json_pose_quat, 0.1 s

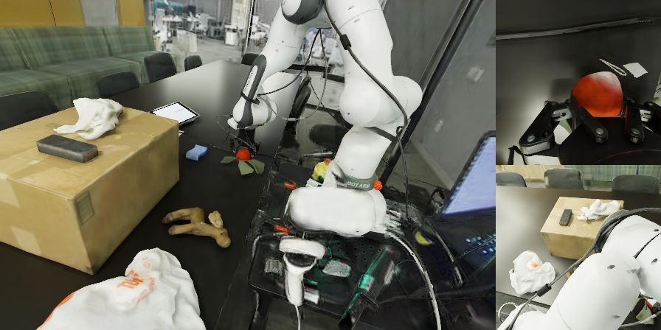R 397 -314 44, -1 -1 -100, -100 -5 1, 65. Camera 162 653 629, 18 -83 -53, -95 -29 14
{"arm": {"position": [0.397, -0.314, 0.044], "rotation": [0.007, 0.724, -0.690, -0.001], "gripper": 0.065}}

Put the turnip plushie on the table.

{"arm": {"position": [0.406, -0.323, 0.028], "rotation": [0.000, 0.732, -0.681, 0.001], "gripper": 0.024}}
